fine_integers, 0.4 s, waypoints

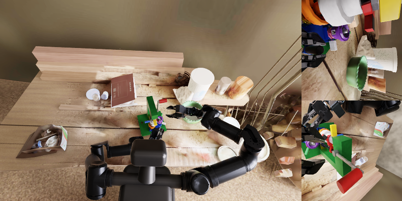R 463 -129 290, 28 78 -55, 92 -7 37, 40. L 426 -95 57, 80 -47 -38, -51 -86 0, 22. Camera -110 -7 1276, 56 0 -83, 4 -100 2
46309,-12923,28960,-16576,-18672,-12439,4020,42637,-9461,5707,23006,-6302,15467,2163

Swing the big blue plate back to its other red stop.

45310,-12960,35960,-15012,-21112,-13130,4000,41793,-8292,5707,22346,-7421,14936,1084
